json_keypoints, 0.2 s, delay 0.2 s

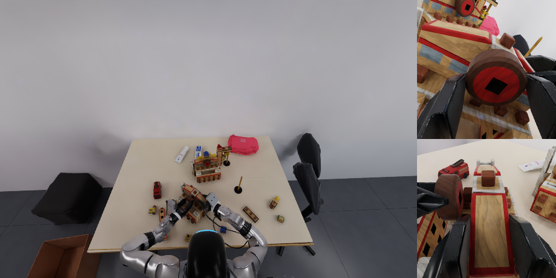R 331 33 134, 58 78 -24, 80 -60 0, 31. L 320 101 125, 80 -60 -2, -51 -70 50, 51. Camera -61 -8 1004, 70 1 -72, 2 -100 1
{"right": {"points": [260.7, -59.8, 162.6, 310.2, 48.6, 133.7, 351.0, 17.9, 133.4]}, "left": {"points": [224.0, 173.4, 126.4, 301.7, 76.6, 142.3, 338.2, 126.3, 106.7]}}

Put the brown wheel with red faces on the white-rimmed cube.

{"right": {"points": [260.7, -59.3, 164.0, 322.8, 40.2, 136.7, 338.8, 28.2, 136.6]}, "left": {"points": [224.6, 171.2, 129.8, 312.4, 88.3, 137.3, 328.5, 109.7, 121.8]}}
